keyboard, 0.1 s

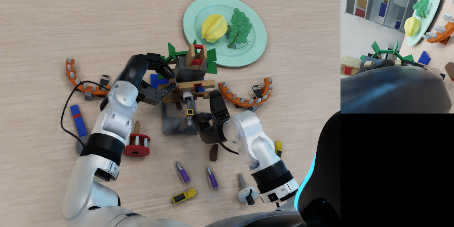R 220 643 355, -16 6 98, 32 95 0, 11, tips -32 77 130, -33 95 124, -59 42 53. L 115 599 350, 98 19 3, -4 4 100, 13, tips 23 74 117, 24 94 119, 54 44 49. Camera 728, 17 89 42, 98 -19 0

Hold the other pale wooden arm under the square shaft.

R> x11 L> a1 i1 x13
